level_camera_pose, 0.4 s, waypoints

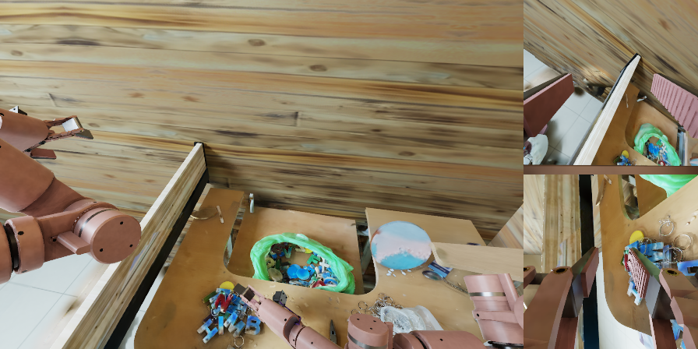R -46 629 314, -62 46 64, 47 87 -17, 35. L -410 281 466, 0 62 79, 88 -37 29, 81. Base. Camera 743, 0 61 79, 100 0 0
R488657329438546564547587483035 L398570367500562579588463529081 B500500500

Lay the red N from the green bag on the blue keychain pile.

R490652328439546564547587483036 L397570367500561579588462529081
